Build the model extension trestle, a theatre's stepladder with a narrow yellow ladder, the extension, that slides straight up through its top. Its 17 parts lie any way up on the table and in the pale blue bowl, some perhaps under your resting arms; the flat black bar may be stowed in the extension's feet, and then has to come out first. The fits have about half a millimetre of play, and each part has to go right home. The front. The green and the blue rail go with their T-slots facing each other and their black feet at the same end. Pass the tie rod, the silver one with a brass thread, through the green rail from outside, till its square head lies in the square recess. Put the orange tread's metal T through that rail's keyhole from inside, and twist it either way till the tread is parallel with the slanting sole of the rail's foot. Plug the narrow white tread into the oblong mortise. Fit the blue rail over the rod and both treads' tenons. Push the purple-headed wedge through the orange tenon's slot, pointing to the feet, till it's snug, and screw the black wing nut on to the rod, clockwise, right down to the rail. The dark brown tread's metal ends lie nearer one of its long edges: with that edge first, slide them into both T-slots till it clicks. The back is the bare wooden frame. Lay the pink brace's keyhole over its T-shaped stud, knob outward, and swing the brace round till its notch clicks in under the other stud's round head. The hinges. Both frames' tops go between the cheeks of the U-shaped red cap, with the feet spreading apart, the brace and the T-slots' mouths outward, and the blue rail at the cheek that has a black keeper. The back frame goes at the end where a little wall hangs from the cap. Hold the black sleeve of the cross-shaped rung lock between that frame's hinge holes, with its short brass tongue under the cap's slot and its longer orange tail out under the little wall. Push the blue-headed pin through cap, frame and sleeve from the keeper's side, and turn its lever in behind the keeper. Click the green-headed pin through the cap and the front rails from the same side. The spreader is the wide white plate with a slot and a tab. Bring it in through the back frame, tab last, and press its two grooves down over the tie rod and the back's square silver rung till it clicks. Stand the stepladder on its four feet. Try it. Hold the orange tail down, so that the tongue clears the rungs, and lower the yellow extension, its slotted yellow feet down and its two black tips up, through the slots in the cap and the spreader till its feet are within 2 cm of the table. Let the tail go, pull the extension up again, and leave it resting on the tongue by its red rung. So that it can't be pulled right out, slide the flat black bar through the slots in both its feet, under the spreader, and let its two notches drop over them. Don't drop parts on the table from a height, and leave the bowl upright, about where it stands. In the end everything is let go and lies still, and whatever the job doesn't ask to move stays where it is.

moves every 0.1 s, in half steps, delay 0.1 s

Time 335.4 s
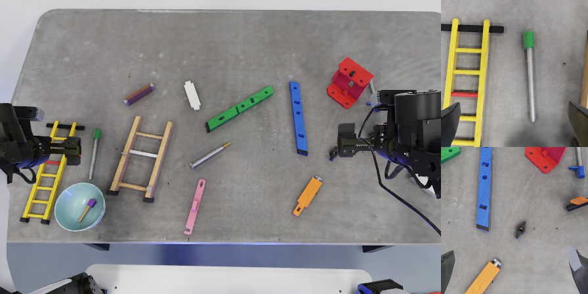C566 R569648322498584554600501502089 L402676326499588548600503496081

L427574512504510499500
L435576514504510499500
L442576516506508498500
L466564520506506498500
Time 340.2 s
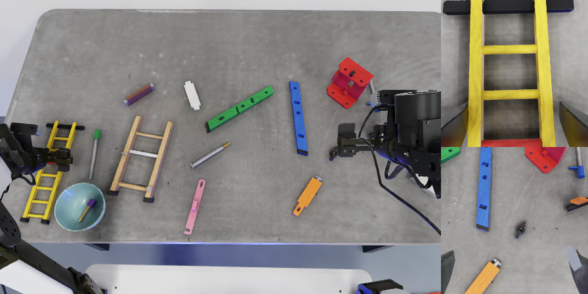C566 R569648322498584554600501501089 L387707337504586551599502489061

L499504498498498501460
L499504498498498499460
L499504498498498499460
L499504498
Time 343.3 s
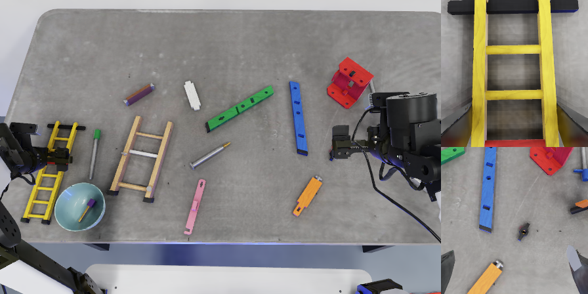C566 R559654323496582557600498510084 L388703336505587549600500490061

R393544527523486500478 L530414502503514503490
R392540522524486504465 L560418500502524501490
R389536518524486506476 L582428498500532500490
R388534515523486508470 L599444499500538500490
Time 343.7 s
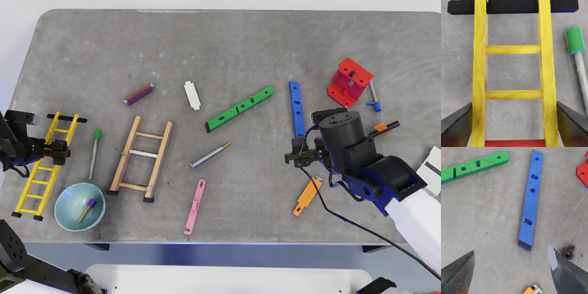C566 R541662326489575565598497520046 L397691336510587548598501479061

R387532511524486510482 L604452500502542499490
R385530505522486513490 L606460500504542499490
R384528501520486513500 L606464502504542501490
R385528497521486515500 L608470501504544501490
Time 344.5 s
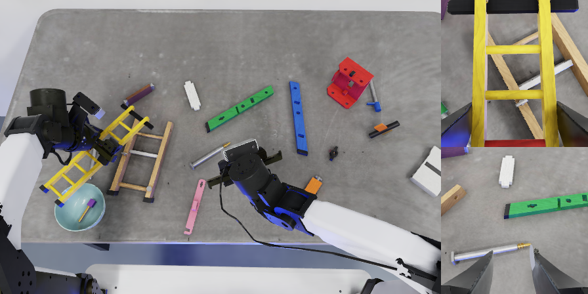C566 R499678325466558574591502541028 L437681335533587536573501431061

R444524522509496510500 L610492501504544499490
R470508519506498507500 L608498501504542499490
R488502508 L606502502506542498490
R495496504 L584512502505534496490
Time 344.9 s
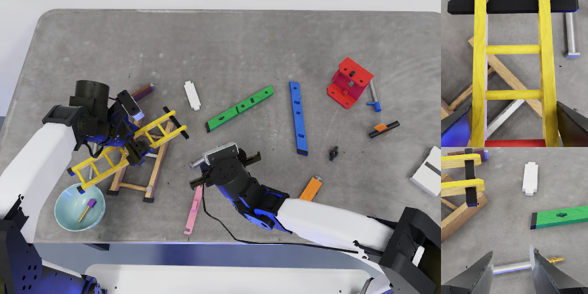C566 R492681328462554575590505542028 L459682335542587524549500413061

L563516503505526496490
L533508505506514498490
L516496506506506498490
L506492507
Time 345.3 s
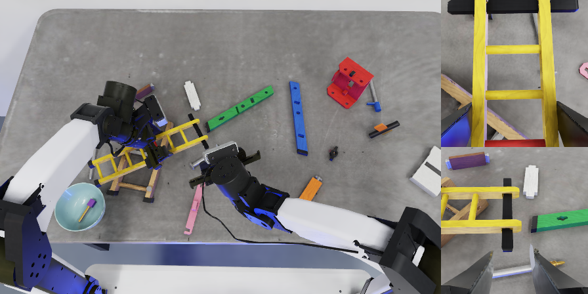C566 R491681328462553575590505543028 L465685334545587522542501409061

L504492505
L504492505
L504492505
L504492505
L504492505
L504492505
L504492505
L504494505
L503496503
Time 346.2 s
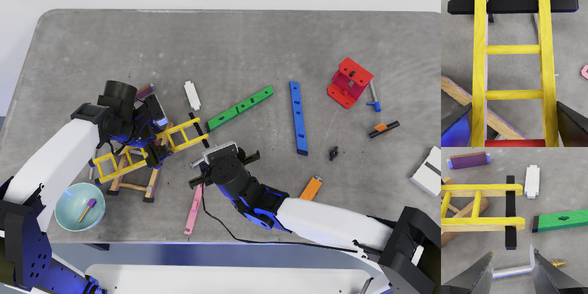C566 R491681328461553575590505543028 L465685335545587522542502409061

L502496501
L502496499
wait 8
R494506510502498499500
R491512519
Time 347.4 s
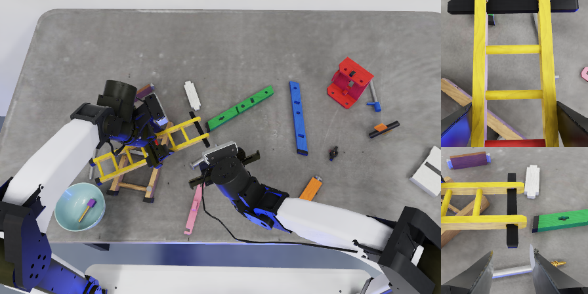C566 R491681328461553575590505543028 L465684335545586523542502409061

R493510519504498499500
R492506517
R492506515
R491508513
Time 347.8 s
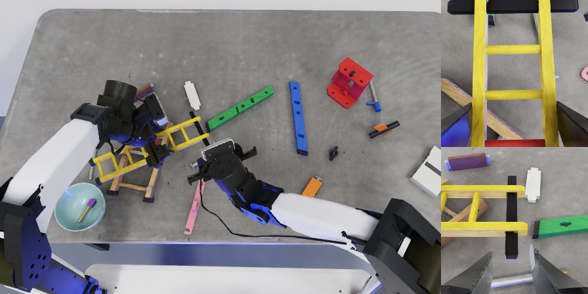C566 R489684332461552576590503544028 L465684335545586523542502409061

R493508512
R496504507
R496504507
R494506510
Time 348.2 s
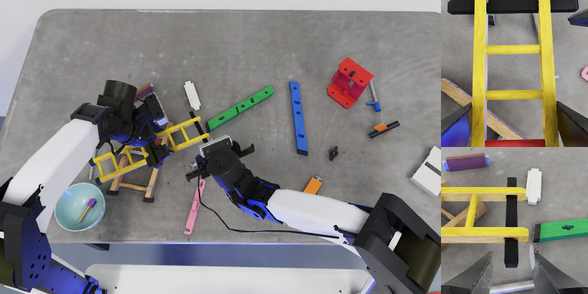C566 R488685334461552576590504544028 L465684335545586523542502409061

R496506507
R499504504
hold
R498500501500500500473
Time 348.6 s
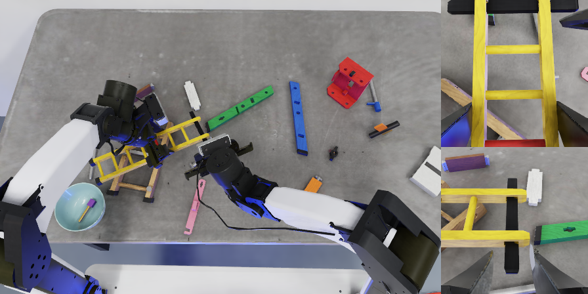C566 R488685335461552576590504544022 L465684335545586523542502409061

R500500500500500500473
R499502498500500500486
R499502498500500500491
R500502500500500500491
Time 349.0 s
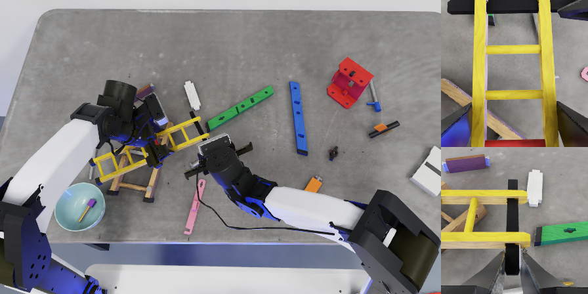C566 R488685335461552576590504544010 L465684335545586523542502409061

R499502498500500500491
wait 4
R499502498501498498491
R499502498505496495491
R499500498505496496491
hold
R500502494
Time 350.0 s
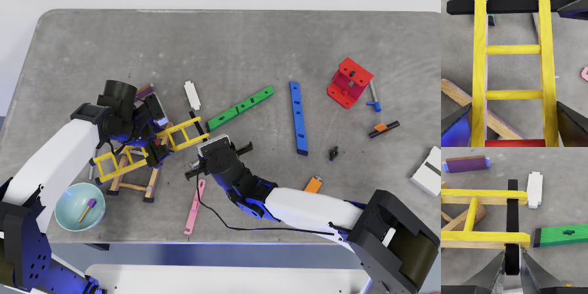C566 R488685335460551577589502545010 L465684335545586523541502409061

R503500489
R504500486
R504502484
R503502482 L495500505
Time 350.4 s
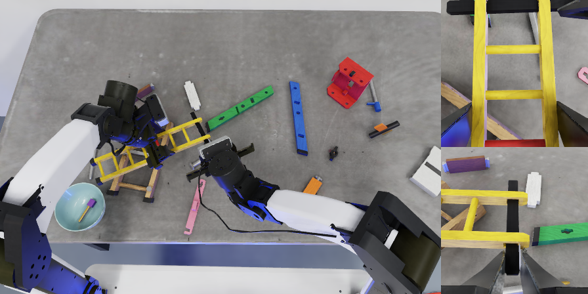C566 R489685334461550577589501545010 L466684334547586521540501408061

R503504482 L493500506
R505506480 L492500508
R505506480 L493500510
R502506483 L491500513
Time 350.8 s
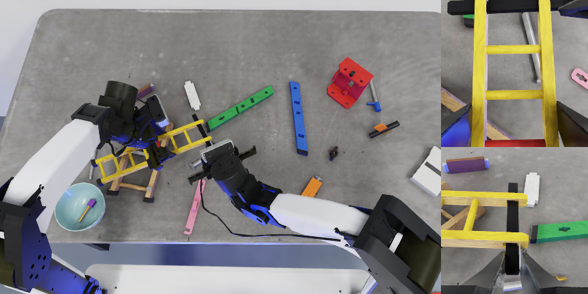C566 R490684332461549578590501545010 L467684333548585519539499408061

R499508488 L490500515503496503490
R499508488497496497491 L488500516504494505490
R499508488497496497491 L488500516504494505490
R497508488 L488500516505494505490
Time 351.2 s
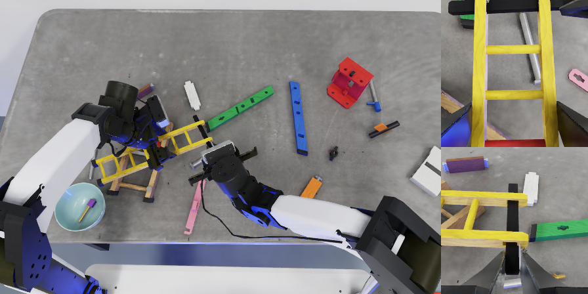C566 R490684332461549578590501544010 L467684333548585519539499408061

R497508488 L488502516505494505490
R497508490 L488500516505494505490
R497508490 L488500516505494505490
R497508490 L488500516505494505490
R497508488 L488502516505494505490
R497508488 L488502516505494505490
R499508490 L488500516505494505490
R499508490 L488500516505494505490
R499508490 L488502516505494505490
R497508490 L488502516505494505490
R500500500500500500491 L488502516505494505490
L488502516505494505490
L488502516505494505490
R499502496 L487502514504494505490
R499502496 L487502512504494505490
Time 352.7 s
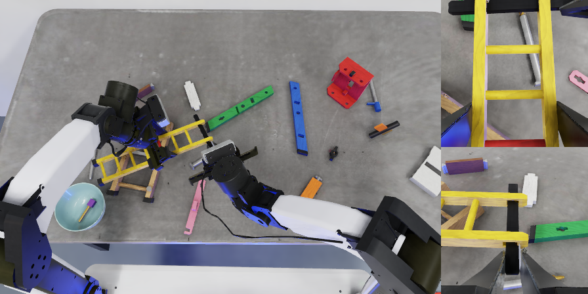C566 R491684332461548578590501544010 L467684333549585520539499408061

R499502496 L487502512504494505490
R495502497501496498491 L487502512504494505490
R493502498503494495491 L487502512504494505490
R493502498501494498491 L487504512504494505490
R493502496 L488504510502496506490
R495502489 L488504510502496506490
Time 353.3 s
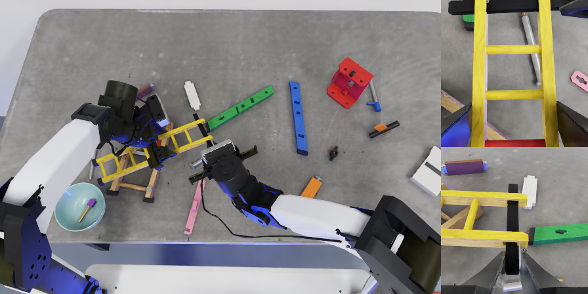C566 R490684333461548579589499545010 L467683334549585520539500408061

R498504484 L488504510502496506490
R501504481 L488504510502496506490
R503504481 L486504510502496506490
R504504478 L485504513504494505490
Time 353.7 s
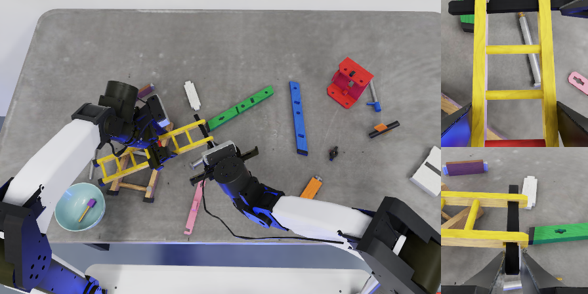C566 R491683332461547579589499545010 L468683333550585519538498408061

R504506478 L483504515504494507490
R504508478 L480504518505492509490
R504508476 L477504521505492511490
R500500500500500500491 L475506523507492510490
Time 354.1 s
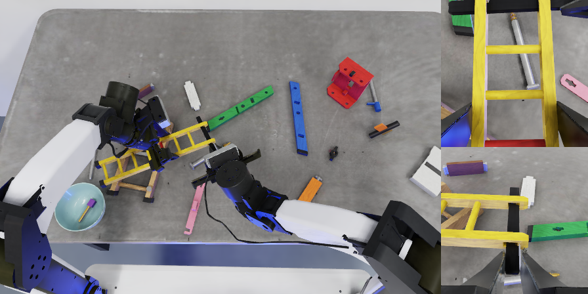C566 R492683330461546579589499545010 L469683331552584516537495407061

R500500500 L474506526508490512490
L474504526508490512490
R500502494 L475506523508492512490
R500502494 L475506523508492512490
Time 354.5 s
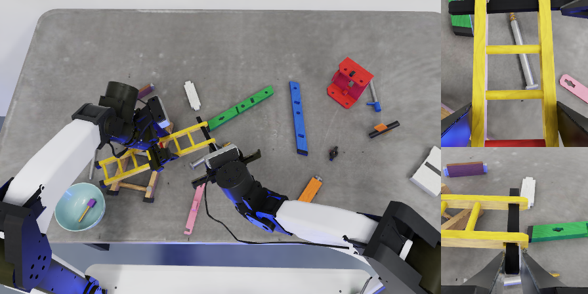C566 R492682330461546580590500544010 L469683332552584517537496407061

R496502493499500498491 L475506523508492512490
R494504493501502496491 L475506523508492512490
R493504496501504496491 L475506523508492512490
R492504494501504496491 L475506523508492512490
R494502493 L477506521508492512490
R494502493 L477506521508492512490
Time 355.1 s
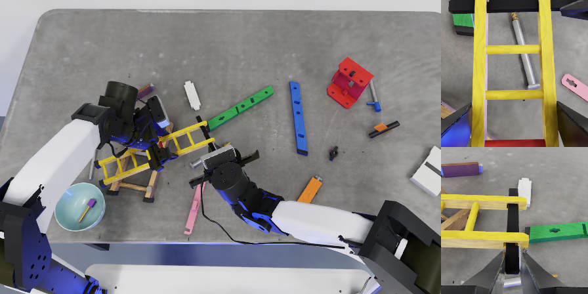C566 R491682331464545582591496541010 L469683332552584518537496407061

R497502488 L479506520505492511490
R500502485 L488504508502498508490
R504500484 L493504504502500506490
R504498484 L495504505
